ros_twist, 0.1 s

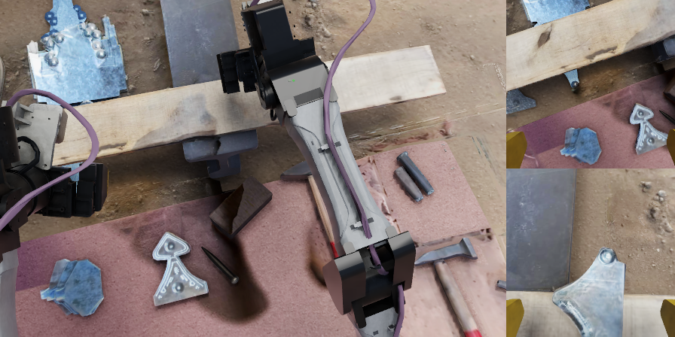R 530 24 188, 57 19 -80, 32 -95 0, 94. L 276 276 292, 46 0 -89, 2 -100 1, 94. Camera 63 -9 1063, 31 3 -95, 11 -99 0

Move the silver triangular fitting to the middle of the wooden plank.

right_twist: {linear: {x: -0.001, y: 0.001, z: -0.014}, angular: {x: -0.02, y: 0.03, z: -0.03}}
right_gripper: {position: 0.094}
left_twist: {linear: {x: 0.000, y: 0.000, z: 0.000}, angular: {x: 0.00, y: 0.00, z: 0.00}}
left_gripper: {position: 0.094}
